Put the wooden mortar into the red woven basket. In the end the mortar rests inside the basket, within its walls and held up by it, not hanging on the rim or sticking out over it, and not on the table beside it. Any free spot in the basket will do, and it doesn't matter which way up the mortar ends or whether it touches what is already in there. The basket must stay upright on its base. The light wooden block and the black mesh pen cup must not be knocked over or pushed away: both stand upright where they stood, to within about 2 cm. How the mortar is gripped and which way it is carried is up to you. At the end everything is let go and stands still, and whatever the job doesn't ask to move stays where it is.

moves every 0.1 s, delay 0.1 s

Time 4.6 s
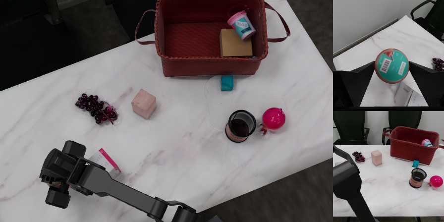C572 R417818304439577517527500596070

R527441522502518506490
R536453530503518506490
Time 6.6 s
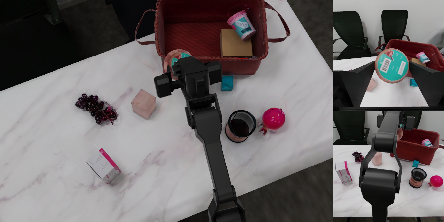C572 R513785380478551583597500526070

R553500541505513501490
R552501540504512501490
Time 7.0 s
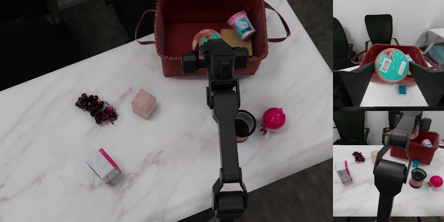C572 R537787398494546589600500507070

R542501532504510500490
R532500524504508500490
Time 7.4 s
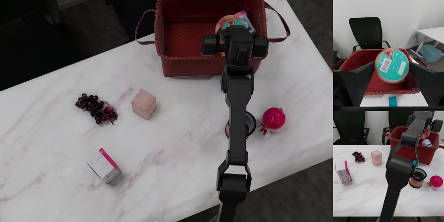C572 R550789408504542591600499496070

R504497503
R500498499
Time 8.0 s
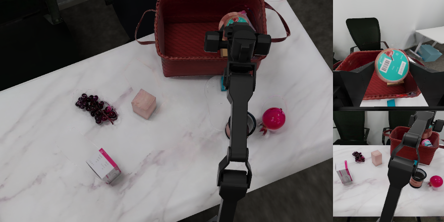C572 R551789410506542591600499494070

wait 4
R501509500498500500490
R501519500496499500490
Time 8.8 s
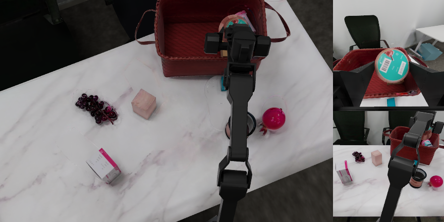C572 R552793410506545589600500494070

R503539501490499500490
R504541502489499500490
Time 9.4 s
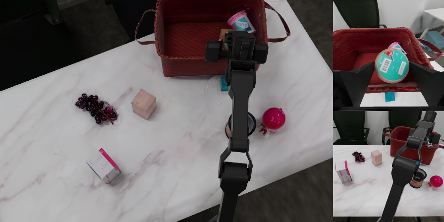C572 R554814410503561579600500496070

R503516501495499500490
R502512501497500500490
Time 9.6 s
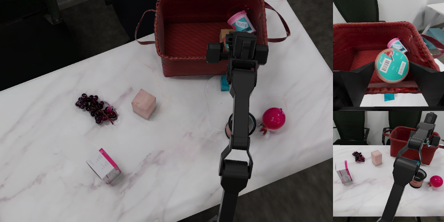C572 R555818410502565576600500497070

R501508501498500500490
R502507500
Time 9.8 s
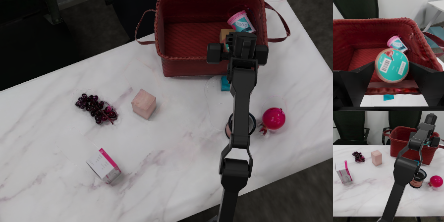C572 R555820410502566575600500497070

R501503500
hold
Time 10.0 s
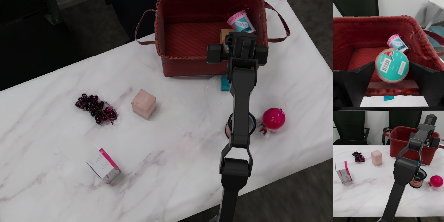C572 R555821410502567575600500497070

hold
hold
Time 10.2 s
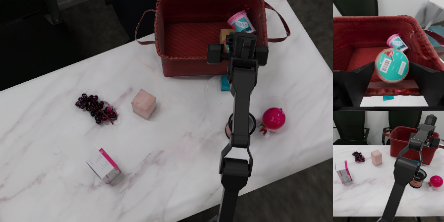C572 R555821410502567575600500497070

R500502501498500500490
R500504501497500500490
R500502501
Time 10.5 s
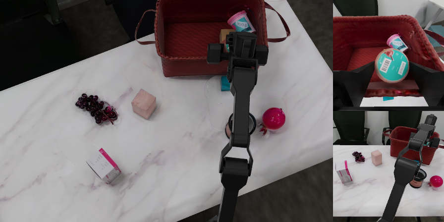C572 R555821410502567574600500497070

R501503501498500500490
R502504501
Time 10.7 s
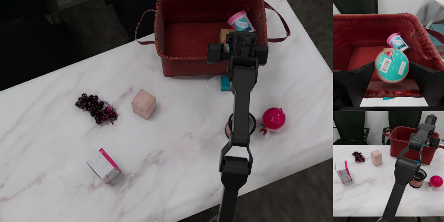C572 R555822410502569573600500497070

R501505501498500500490
R501505500
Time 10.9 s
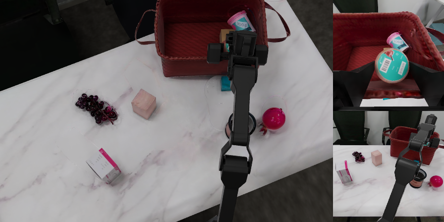C572 R555823410502569572600500497070

R500504500
R500505500
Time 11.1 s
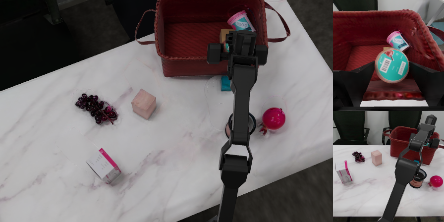C572 R555824410502570571600500497070

R500505500
R500505500
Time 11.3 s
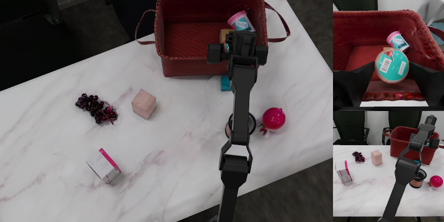C572 R555824411502570572600500497070

R500506499
R500506499
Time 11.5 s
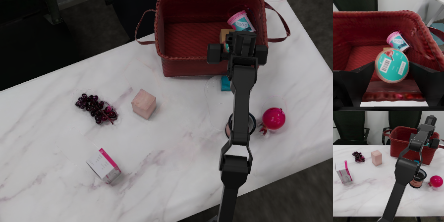C572 R555824411502569572600500497070

R500500500500500500490
R500500500
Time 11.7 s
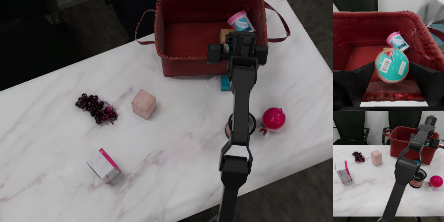C572 R555824411502569573600500497070

R500502500
R500503499
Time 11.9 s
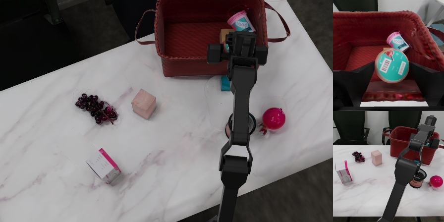C572 R555824411502569573600500497070

R501503498
R502503497
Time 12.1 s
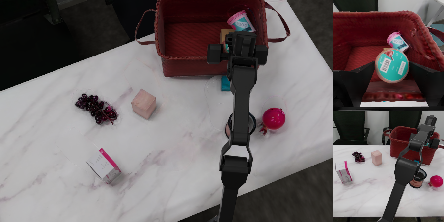C572 R555824411502569573600500497070

R502502497
R502502498
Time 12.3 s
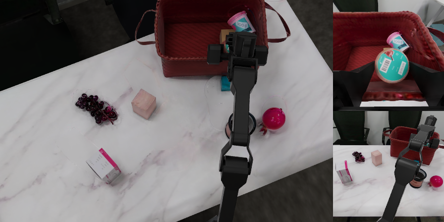C572 R555823410502569573600500498070

R501503499499500500517
R501502499499500500517
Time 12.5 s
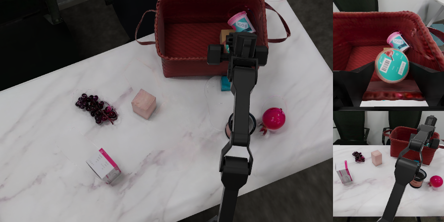C572 R556823410502569573600500498070

R501502500499500500516
R500503500
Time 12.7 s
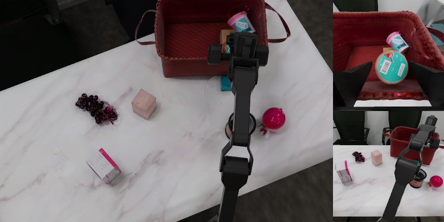C572 R556823410502569573600500497087

hold
hold
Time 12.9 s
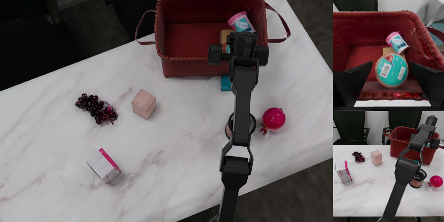C572 R556823410502569572600500497085

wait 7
R500491499502500500500
R500484498503500500500
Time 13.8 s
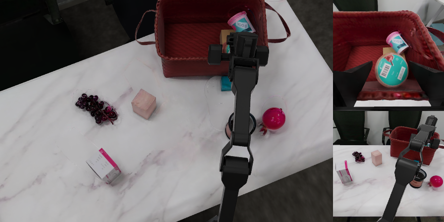C572 R556823410502569572600500497085

R500472492504500500500
R500463488504500500500
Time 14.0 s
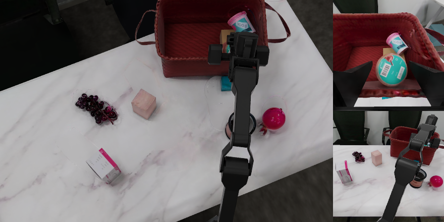C572 R556821409502568573600500497085

R499463482503500500500
R499467478
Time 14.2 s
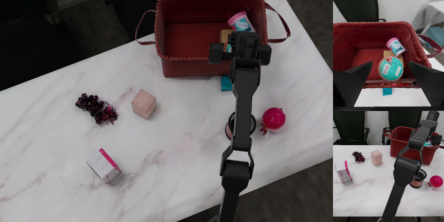C572 R556813407502566575600500497085

R499476480
R499482484
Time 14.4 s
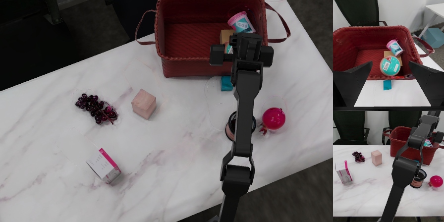C572 R556807402502566575600500497085

R499490491
R499496497
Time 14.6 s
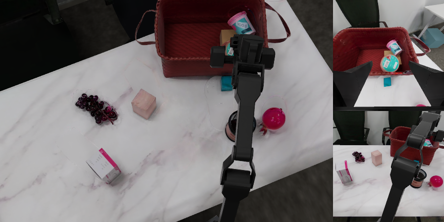C572 R556805400502566575600500497085

hold
hold
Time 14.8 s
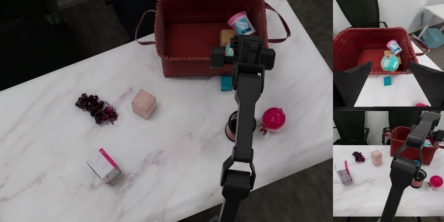C572 R556804399502566575600500497085

hold
hold
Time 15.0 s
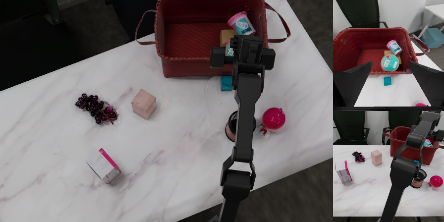C572 R556804399502566575600500497085

hold
hold
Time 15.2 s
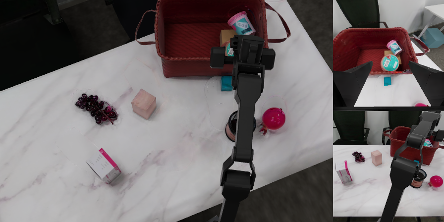C572 R556804399502566575600500497085

hold
hold
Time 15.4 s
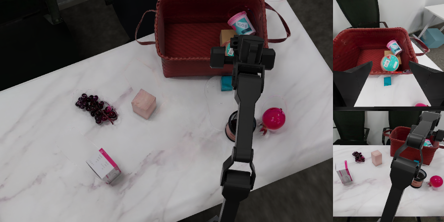C572 R556804399502566576600500497085

hold
hold
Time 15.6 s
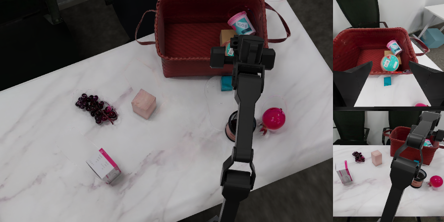C572 R556804399502565576600500497085

hold
hold
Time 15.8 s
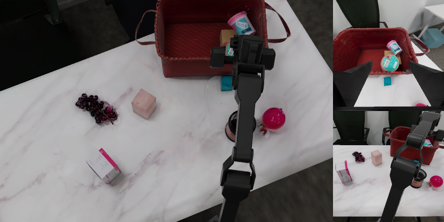C572 R556804399502565576600500497085

done
